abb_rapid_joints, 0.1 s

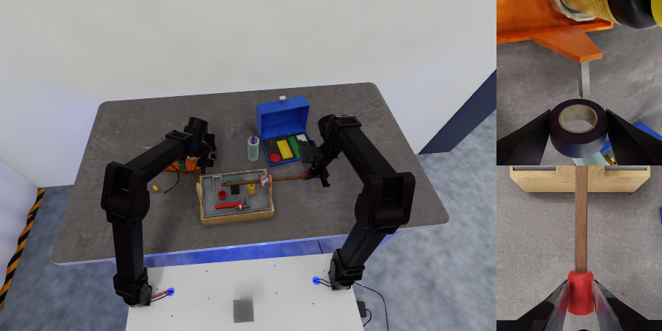R joints 1 97 81 -72 -18 -91, 313 -245 130, -1 32 -95, 100 4 0, 22. L joints -23 120 92 -30 5 -104, 472 78 75, 43 -30 -85, 87 -11 48, 47. Camera -127 -16 881, 55 -4 -83, -8 -100 -1
T_ROB_R: MoveAbsJ [0.6,97.4,81.1,-72.3,-18.4,-91.4], vmax, fine, tool0;
T_ROB_R: g_MoveTo 21.6;
T_ROB_L: MoveAbsJ [-23.1,119.8,92.0,-30.4,5.5,-104.1], vmax, fine, tool0;
T_ROB_L: g_MoveTo 46.9;

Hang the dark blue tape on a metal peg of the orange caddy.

T_ROB_R: g_MoveTo 0.0;
T_ROB_L: MoveAbsJ [-22.8,120.2,91.6,-28.2,6.1,-102.7], vmax, fine, tool0;
T_ROB_L: g_MoveTo 2.8;
